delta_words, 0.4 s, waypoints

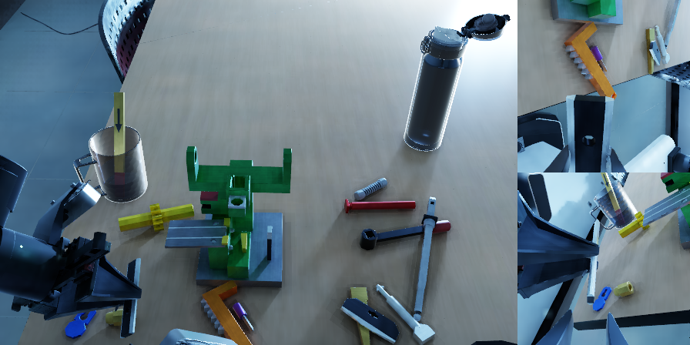R -114 487 280, -35 14 93, 75 64 18, 20. L -146 483 355, 72 67 20, 69 -70 -15, 23. Camera 600, 0 65 76, 100 0 0

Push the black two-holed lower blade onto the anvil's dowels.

R right 0 tipaway 0 L right 3 up 6 tipaway 1 cw 1 close 23
